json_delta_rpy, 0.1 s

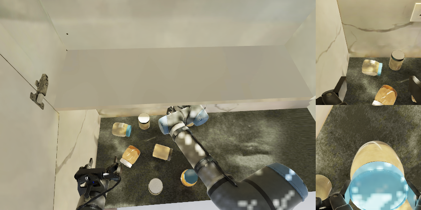R 621 -135 155, -10 10 -99, -81 -58 3, 75. L 371 203 419, 84 1 -55, 1 -100 0, 87. Camera 194 27 1109, 51 -7 -86, -7 -100 3

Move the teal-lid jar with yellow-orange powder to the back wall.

{"right": {"position": {"x": 9.3, "y": 5.0, "z": -2.8}, "rotation": {"roll": -0.2, "pitch": -0.9, "yaw": -10.9}, "grip": 0.65}}
